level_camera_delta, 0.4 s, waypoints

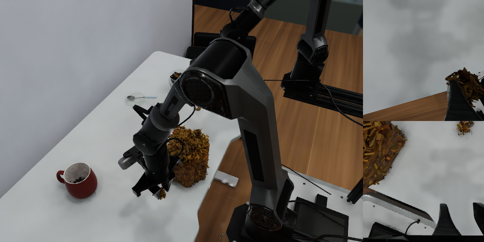R 100 615 739, -16 98 -7, 6 8 99, 37. L -56 655 394, 7 100 -5, 71 -2 70, 26. Camera 780, 0 71 71, 100 0 0

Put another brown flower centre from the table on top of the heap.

R504537613506511506508 L517413575502526504478
